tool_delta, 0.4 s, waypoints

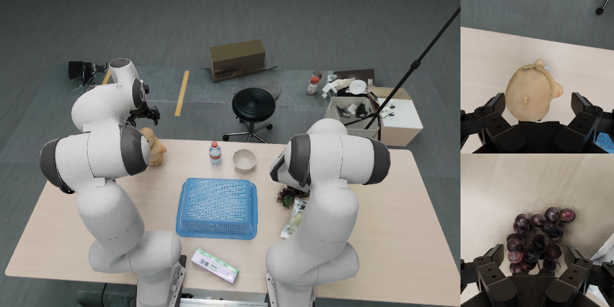R 301 1122 529, -1 100 0, 33 0 -94, 79. L -385 909 741, -1 100 -1, 100 1 10, 85. Camera 1143, -1 84 54, 100 1 0

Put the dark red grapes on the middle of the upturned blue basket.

R503499507500500499460 L481481500499501499500
